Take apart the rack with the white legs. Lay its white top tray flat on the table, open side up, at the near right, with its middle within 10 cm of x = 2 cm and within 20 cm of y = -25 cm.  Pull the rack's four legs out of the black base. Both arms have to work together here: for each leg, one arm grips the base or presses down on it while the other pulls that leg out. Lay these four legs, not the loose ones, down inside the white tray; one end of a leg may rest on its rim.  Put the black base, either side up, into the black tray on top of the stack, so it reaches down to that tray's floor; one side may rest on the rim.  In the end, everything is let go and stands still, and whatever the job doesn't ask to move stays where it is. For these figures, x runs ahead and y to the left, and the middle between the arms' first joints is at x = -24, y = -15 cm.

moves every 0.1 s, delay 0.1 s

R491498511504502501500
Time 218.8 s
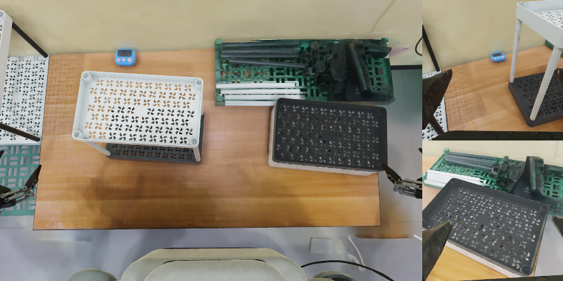C577 R609705290471559575594503535101e600672149 L381704292535526590593498464102e411713161

R482497522508503502500
R467494535514504503491e497512502
R460492545517506504491e499513505
R451495546517505504487
R448492548518504504492
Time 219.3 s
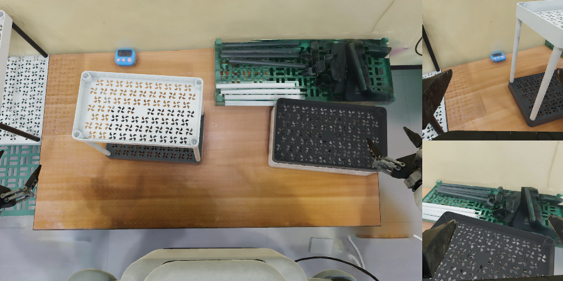C577 R599702307478541589597498525093e600679152 L381704292535526590593498464102e411713161

R443492546517502505489
R442492544515501504492
R440493540513498502489e523522545
R437493536511495502492e525519552
R435496531507493500490
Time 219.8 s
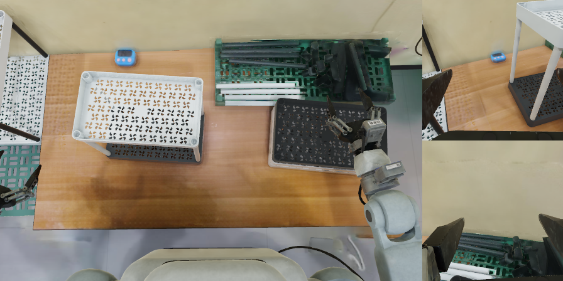C577 R573698331481513597598495520078e607694169 L381704292535526590593498464102e411713161

R435497528505491499493
R433496522503488497490
R434497519501486495493
R433496513498483494491
R432497508495481493494
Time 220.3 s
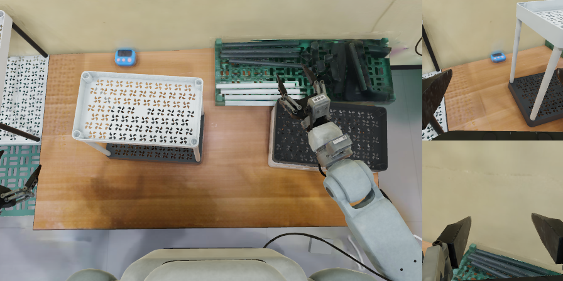C577 R540696344462510592591489539064e616701198 L381704292535526590593498464102e411713161

R433496503493480491492e499505563
R433496500492478490495e496501569
R434495498492477490493
R436496497491478489495
R436496497491478489493
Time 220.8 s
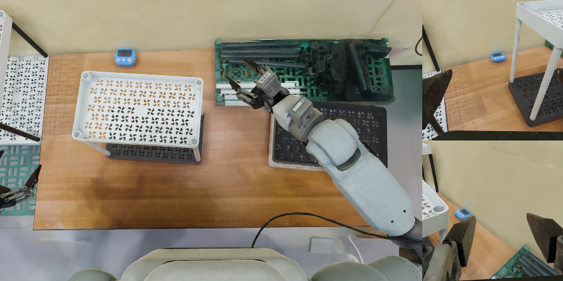C577 R505696344434532568567485573054e616699233 L381704292535526590593498464102e411713161

R436496498491478490495
R441501500491478487493e488418585
R440501500491478487495e470419580
R443500502491479488493
R445501503491481488495
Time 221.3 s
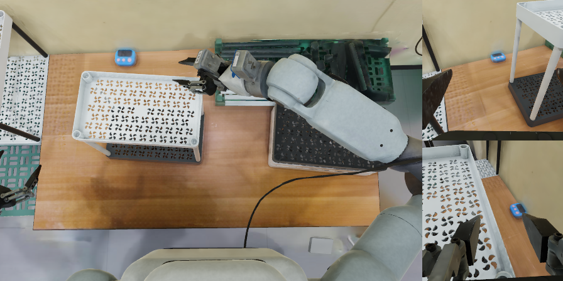C577 R471695341421554527528492596045e608671273 L381704292535526590593498464102e411713161

R459501505494486491495e451454541
R471500506496490493500
R488502506497496496500
R497500505
R502501503
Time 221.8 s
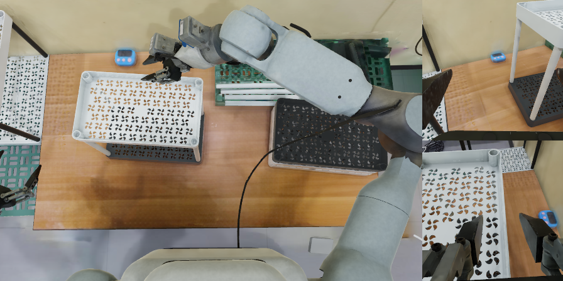C577 R454695341424565506507500600040e589654292 L381704292535526590593498464102e411713161

hold
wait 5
R495512501500500500491
R489523502500500500491
R486529501500500500486 Le495489490
R487527501500500500490e490497505 Le494486488
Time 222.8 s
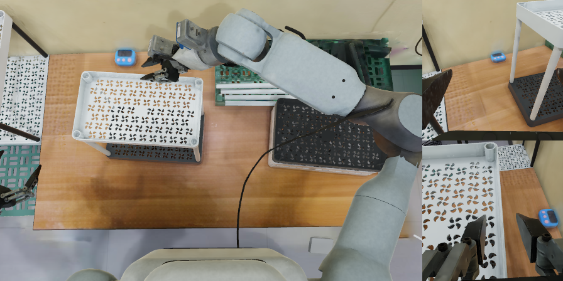C577 R452700342424565506507500600031e587656293 L381703292535526590593498464102e411712161

R492516501500500500470e494491503 L500503499
R499506502501500499474
R500499502500500500486
hold
hold
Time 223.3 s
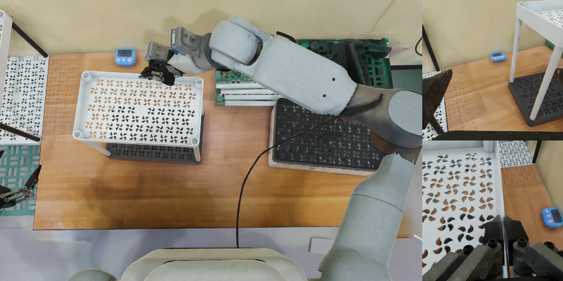C577 R449706343424565506507500600004e585655294 L381704292535526590593498464102e410709158

hold
R499489499 L510509499499500501491
R499478500 L520518497498501501491
R505473493 L536530495496502501476
R512474485501499501496e516473492 L543537494495502502481e529490480
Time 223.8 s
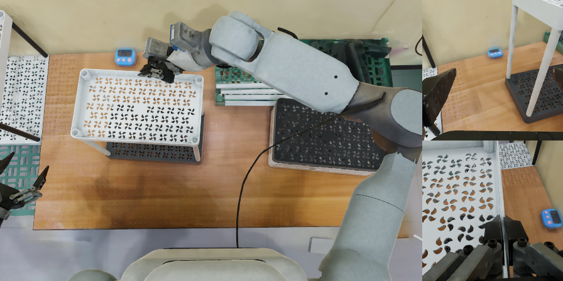C577 R450701342425565505507501600004e586652293 L386709291535529589593498464092e414709156

R527484467501496500496e533474482 L550540494495502502470e531486478
R539493454502495499496 L552543493495503503479
R543499444500494500496 L554543496495503502469
R542498440500493500496 L552542500495502501478e515482484
R543497441500493500496e544490460 L551541509496502501471e500484488
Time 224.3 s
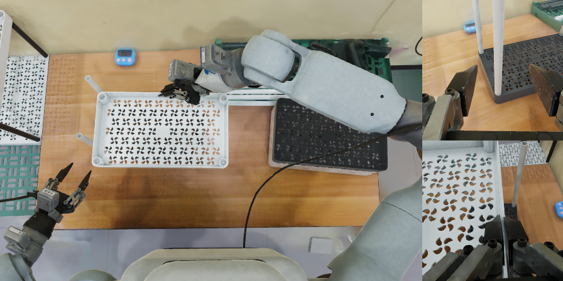C577 R466695323424565501501500600004e604646281 L409731288536538585592500462049e428705147

R543497441500493500496e543489455 L551545513495503502480
R543504443500494500496 L547541525496503501475
R542510444501494500496 L542538534497502500484e476518519
R529534458500495500496 L535534540498502500486e467522526
R517554473500497500496 L531534540498502500492
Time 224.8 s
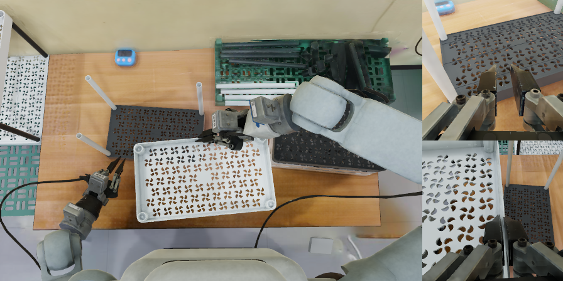C577 R486698296424565494491499600004e622645259 L431753299536545582591501459013e424706150

R508568485 L521524536499501500490
R502569492 L515517528499501500494e484519526
R500571496e495534508 L506509515e483506514
R501572498e493539507 L503504504
R500570499
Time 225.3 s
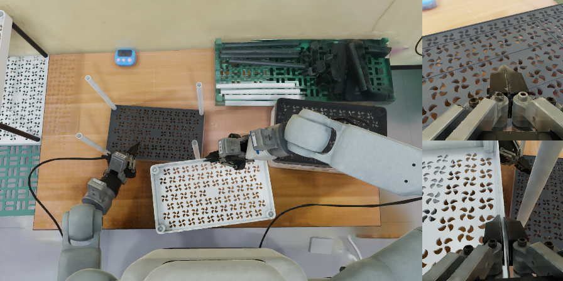C577 R489732291425565492489498599004e623657257 L439762312537547580591500458000e416715162

R500570499
R501567499 Le491497500
R502562499e489536503 Le489496500
R502545500e492531498
R501530500
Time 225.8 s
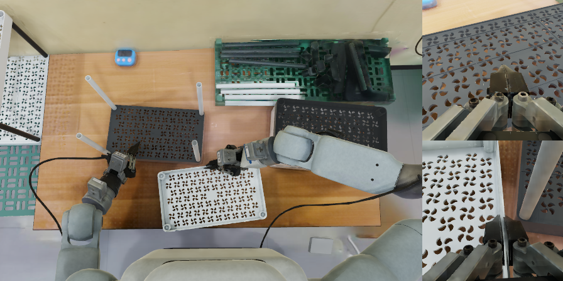C577 R490764290425565492489499599004e618672261 L439762312537547580591500458000e414715162

R498518502
R499515501
R500509500
R500503500 Le495498500
Le495498500
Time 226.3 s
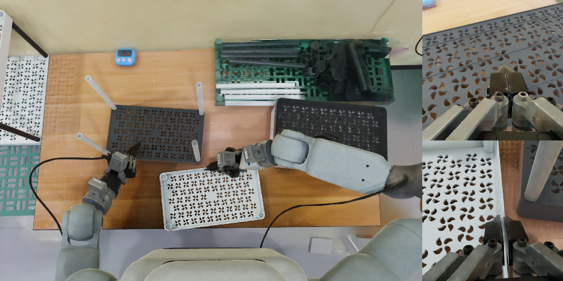C577 R489772291425565492489500599004e616677261 L439762312537547580591500458000e413714162

hold
hold
hold
R500500500500500500526 L500505500
R500500500500500500526 L500511500
R500499500500500500521 L499514500
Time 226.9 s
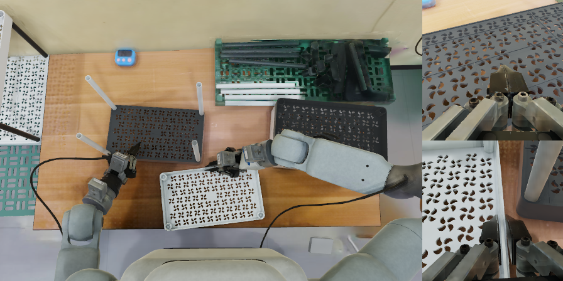C577 R489772291425565492489500599015e616677261 L439763312537547580591500458000e412714162

R500497500500500500506 L499513501
R502485500 L499508501
R504473501 L500503501
R504460505500509501508
R503453508500517501508
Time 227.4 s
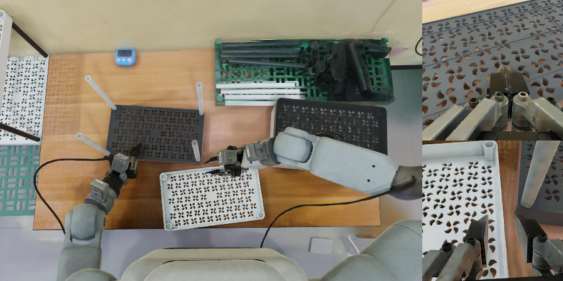C577 R491765292424565494492500600029e619674259 L439767312537547580591500458000e412715163

R501454505501519501514e521492466 Le495498500
R498458505501520502511e516497469 Le495498500
R498469501500516502511
R499477499500511501507
R499488499500505501500
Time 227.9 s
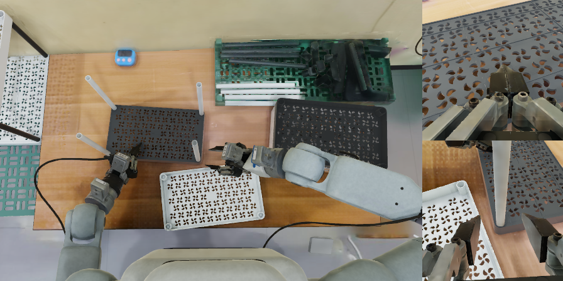C577 R492747296426564520526500597047e626670246 L439767313537547580591500458000e411714163

R499496498
hold
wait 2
R491508503500500500491
R481516506500500500491
R477520505500500500485
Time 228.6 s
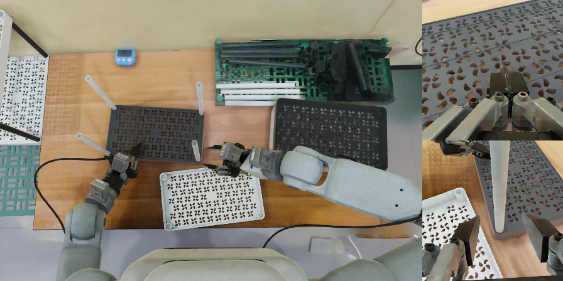C577 R489746297426563522528500596045e626671247 L439767313537547580591500458000e411714163

R479521505500500499489
R488513503500500499461 L500503499
R496505502500500500466 L500505499
R500502501500500500479 L500504499
R500502500500500500487 L499504499
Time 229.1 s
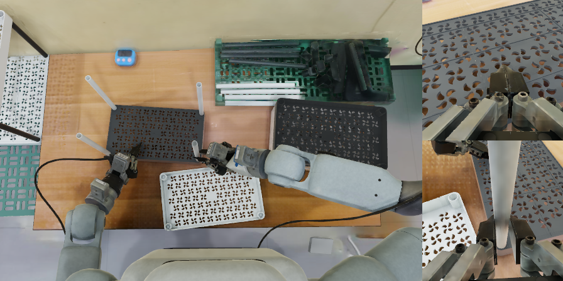C577 R482752299426563522528500596013e621678254 L439767313537546580591501458000e411714163

R500492500500500499487 L499504499
R500482500499500499487 L500504499
R500473500499501501490 L499504499
R500471499 L499504499
R502482497494507504490 L499502499
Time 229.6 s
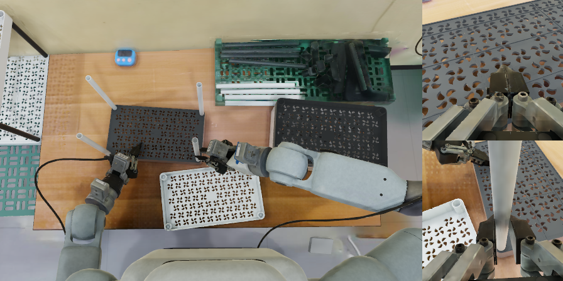C577 R483745299426564521529501596014e622676253 L439767313537546580591500458000e411714163

R504492496487512507490 L499501499
R507503493483515508490
R508504494482517509490
R508506492481518509490
R508507493481518509490
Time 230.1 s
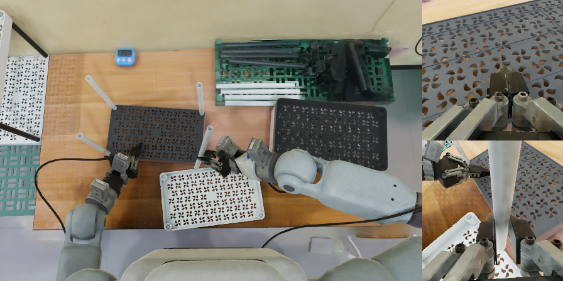C577 R485743297423559524549531581013e625675246 L439767313537546580591500458000e411714163

R507506492481517510490
R508506493481517510490
R508507493481517509490
R508507493481517509490
R506507492481517509490e503506483
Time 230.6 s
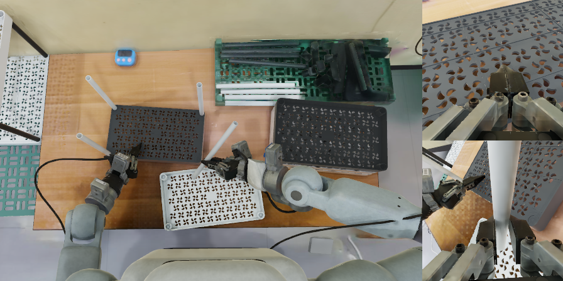C577 R489746294421553531561565546013e628676238 L439767313537547580591500458000e411714163

R504508492481517509490e502508484
R500508492481517510490
R498509492481518509490
R493510491481517509490
R489509489481516510490
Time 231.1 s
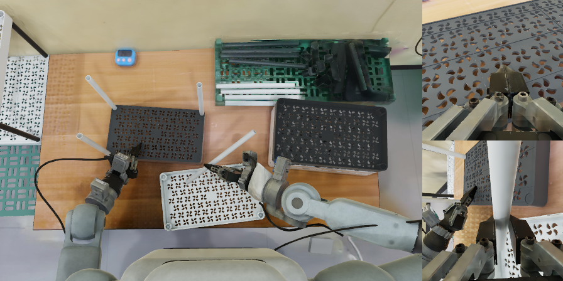C577 R490751291423550539555584500013e628680232 L439767313537547580591500458000e411714163

R488511490481517510490
R487511490481517510490
R486511490481517510490e489529488
R486511491481517510490e487530485
R487512491481517510490
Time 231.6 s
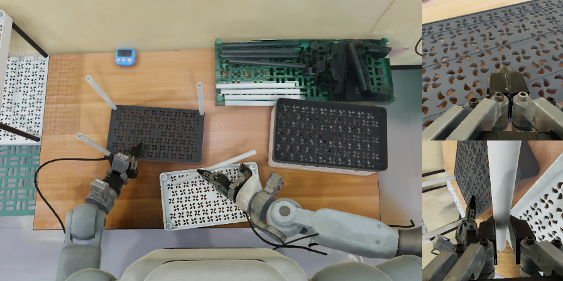C577 R484757287427551546531584456013e623692229 L439767313537547580591500458000e411714163

R488512492482517510490
R491520494487512507490
R493528496492507504490
R498529499496504501490e490517484
R500525499e492513484
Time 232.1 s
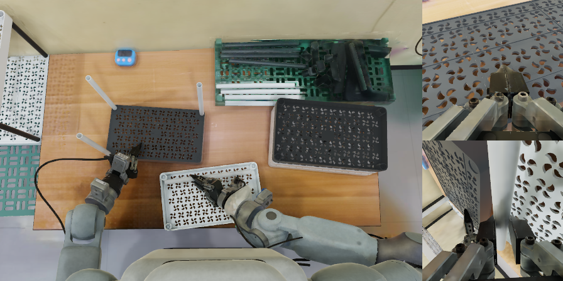C577 R479766284431552550508574433013e616703224 L439767313537547580591500458000e411714163

R501514500
R501505501
hold
hold
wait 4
R500498502500500500517
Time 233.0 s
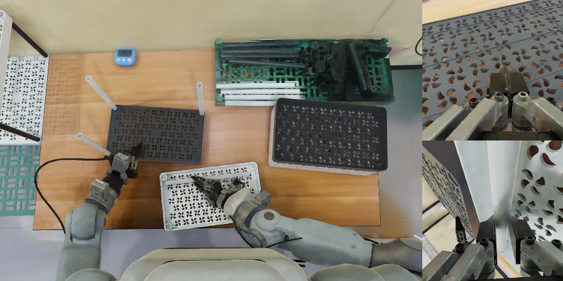C577 R479771284431553550507573432013e614706220 L439767313537547580591500458000e411714163

R499496503500500500517
R499493504500500500514
R499492504
R502480502
R505469499e509490493
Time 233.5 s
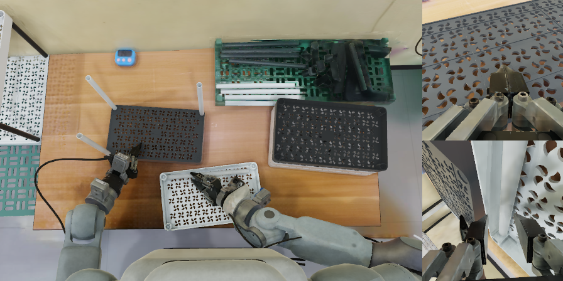C577 R479768285431553550507573432028e615706221 L439767313537547580591500458000e411714163

R509467508506495491505e508489502
R513474516511491483505
R515478525513490480508
R514484524513490479506
R513486524514490479508e495499525
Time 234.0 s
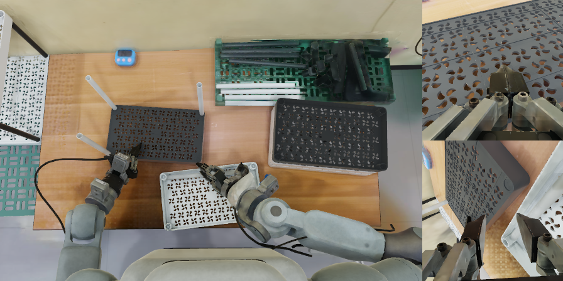C577 R486757292440563550534576445035e617701228 L439767313537547580591500458000e411714163

R511487523514489479505e492502524
R508487524513490479506
R507488526513490479500
R503489525513489479505
R503491526513490478500
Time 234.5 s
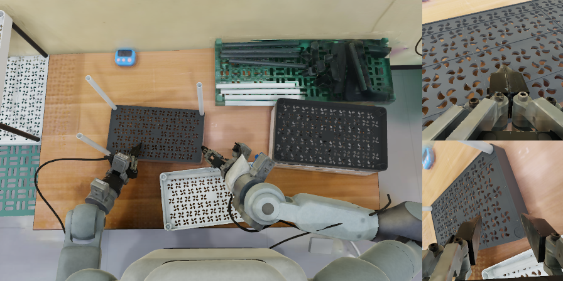C577 R492752304458571556572564473044e612702243 L439767313537547580591500458000e411714163

R500492526513490478500e475507532
R498493527514489478500e474506530
R496495527513490478500
R494495528513490478500
R492495528513490478500
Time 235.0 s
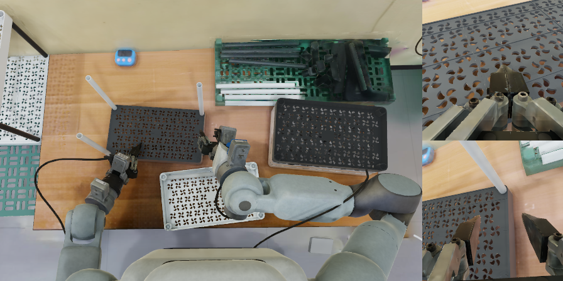C577 R492748318476571567595532500046e600703260 L439767313537547580591500458000e411714163

R492496527512491479500
R493497522510493484500
R496498517507495487500e484502510
R499501508503498493500e491504503
R500501502
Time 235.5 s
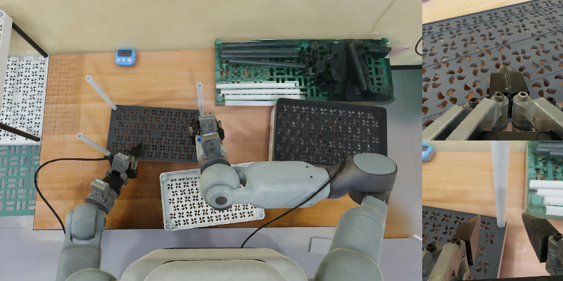C577 R489746329487565575599501517046e589702272 L439767313537547580591500458000e411714163

R502501501
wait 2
R500509510500500500494
R498517519500500500494
R500520524500501499487
R499519523500501499490
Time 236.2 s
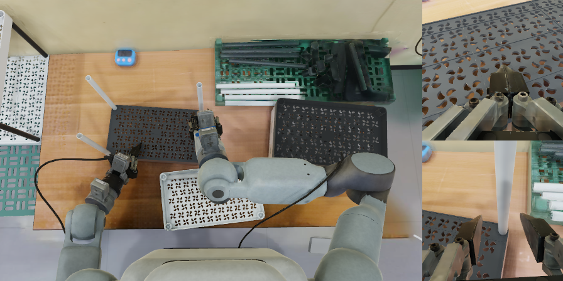C577 R488750334487564575599501517040e588703272 L439767313537547580591500458000e411714163

R499511515500501499461e496506497 L500502500
R501505506500500499466e498506495 L500504500
R500501500500500500478 L499504499
R500501500500500500487 L499504499
R500491500500500500487 L500504499
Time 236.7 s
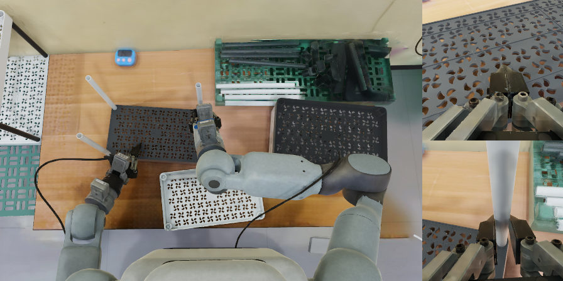C577 R488754339487564576599500517013e587704272 L439767313537547580591500458000e411714163

R500481500500500500487 L499504499
R500472499500500501490 L499504499
R500470498500501502490 L499504499
R503482487495504510490e509507488 L499502499
R505495476491507517490e517513475 L499500499
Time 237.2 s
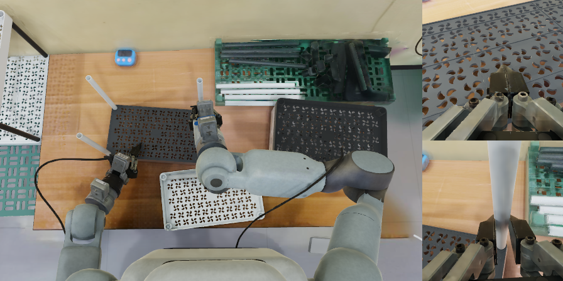C577 R488744338487565574599503515013e588703272 L439767313537546580591500458000e411714163

R508506468488509521490
R507506465487510523490
R509507465486510523490
R508506465486510522490
R508507465487510522490
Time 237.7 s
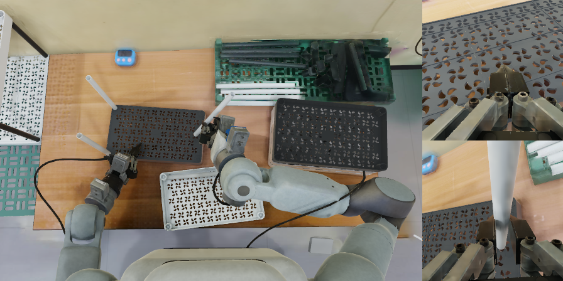C577 R491747322471572563590542493013e600708255 L439767312537547580591500458000e411714163

R505507464487510523490e527503448
R502510463486510522490e523503447
R498511463486510522490
R495512463486510522490
R492514462486511522490
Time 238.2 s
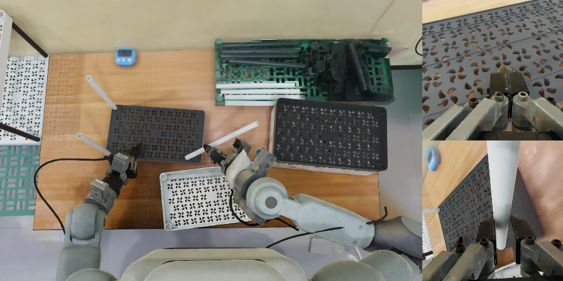C577 R490752304451569554561571465013e611708230 L439767312537547580591500458000e411714163

R487515461486511522490e506501450
R485517460486510522490e501503449
R485518461486510522490
R485519462486510521490
R489527471490507514490
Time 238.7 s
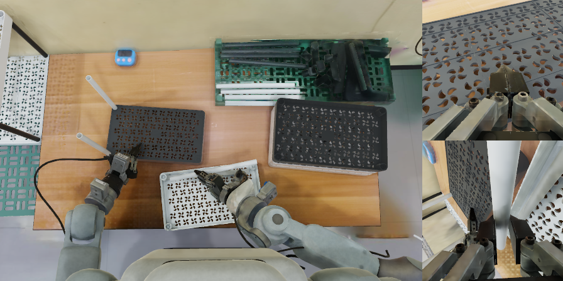C577 R481758285433555550520578440013e612708208 L439767312537547580591500458000e411714163

R494534481493504508490
R498532491496502504490
R500528496e491507489
R501515499e494505492
R501506500
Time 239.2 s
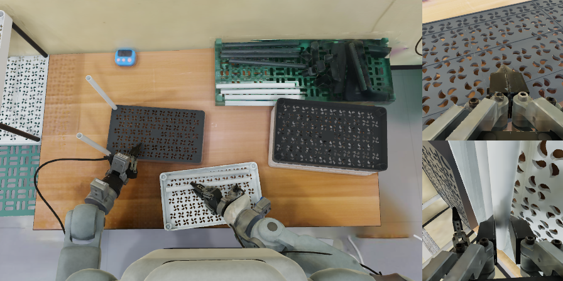C577 R478771278430551550507575434013e609710198 L439767312537547580591500458000e411714163

hold
hold
hold
R500498501500500500517
R500496503500500500517
R499493504500500500514
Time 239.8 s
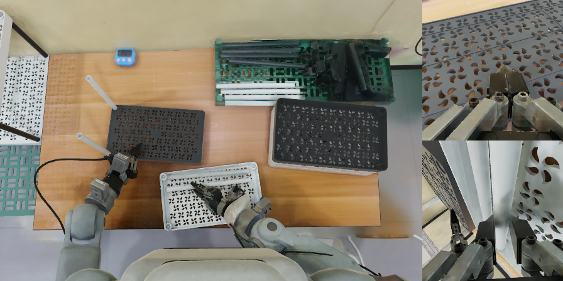C577 R479771279430551550507574434020e609711198 L439767312537547580591500458000e411714163

R499492505
R501480502
R504469499501499499500
R497463508508493495500
R489466517514488491500
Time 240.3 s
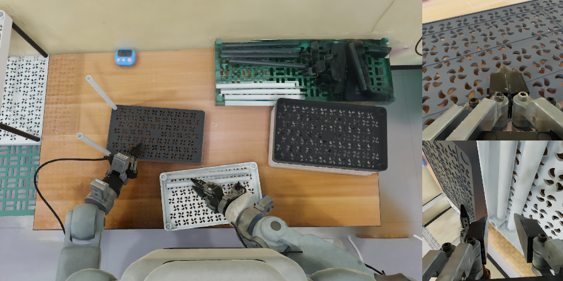C577 R479763280430552549511575435028e610710200 L439767312537547580591500458000e411714163

R485470524518485489508e492512530
R482475523519484488508e489514532
R483478526519485488509
R483478525518484488505
R483480526518484487506
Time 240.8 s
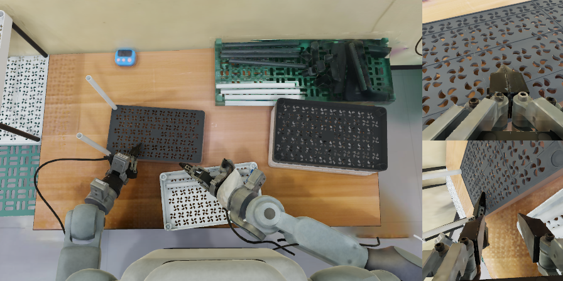C577 R473750292429553546543585468037e607714216 L439767312537547580591500458000e411714163

R482480527519484487505
R479482526519484487506
R478483527519485487500e476507542
R475484528518485487500e472505542
R473485528518484487500
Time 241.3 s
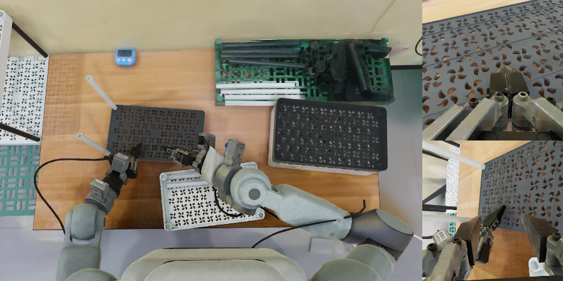C577 R463741305430556544567574512045e598717239 L439767312537547580591500458000e411714163

R470486530519484487500
R468488530519485487500
R465489530519485487500
R464490530518485486500
R461491531518484486500
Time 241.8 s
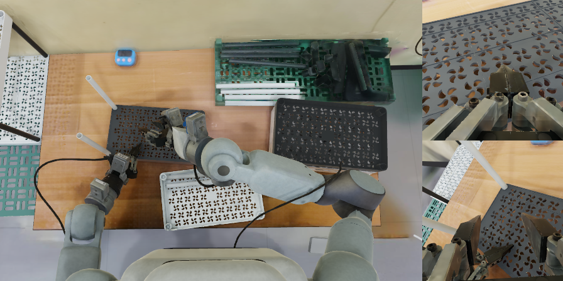C577 R446734320432559543572545553045e583712265 L439767312537547580591500458000e411714163

R459491532519484487500e465458555
R461493532518486487500e467451552
R463493533518486486500
R471495525514489489500
R480497521510493492500
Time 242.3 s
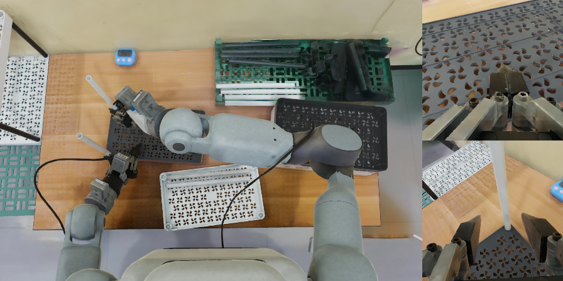C577 R426729334434561543559508580045e566695288 L439767312537547580591500458000e411714163

R491501511505496496500e491475514
R498500504e499483509
R503502502
R501502501
hold
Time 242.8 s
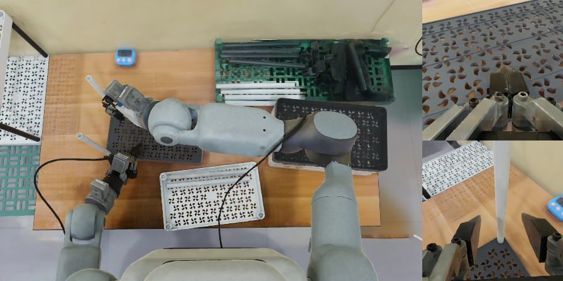C577 R422728338435562543555500583045e561687294 L439767312537547580591500458000e411714163

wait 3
R492508506500501500495
R483516511500501500495
R480520512499500500487e479488507
R483521513499500499490e480483509
R492512512501501498461 L500502500
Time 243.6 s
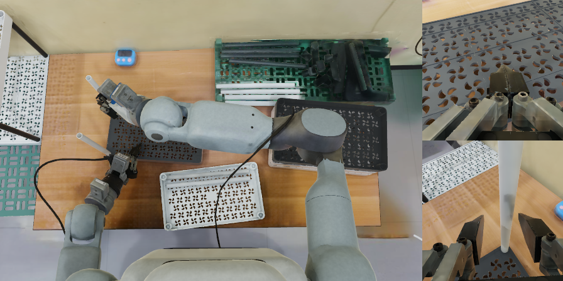C577 R416734342434562543555501583036e556685295 L439767312537547580591500458000e411714163

R497506505501501499466 L500504500
R499501501500500500478e499489504 L500504500
R500501500500500500487e500489504 L500504500
R500491500500500500486 L501504500
R500482499500500500486 L501504500
